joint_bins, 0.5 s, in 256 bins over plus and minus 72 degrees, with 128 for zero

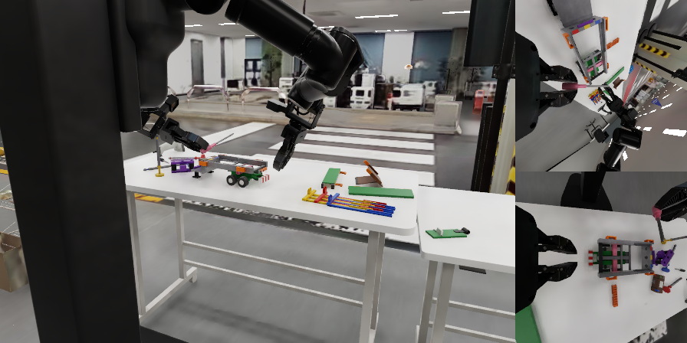R joints -39 -51 56 -94 -6 32 58, 447 -219 85, 5 41 -91, 99 -13 0, 20. L joints 5 26 -10 -115 38 55 -37, 351 23 149, 24 -89 -40, -65 -45 62, 17. Camera -728 -628 412, 89 37 -27, 39 -92 0

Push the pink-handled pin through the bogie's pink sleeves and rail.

128 128 128 128 128 128 128 49 152 101 136 141 150 127 146 0
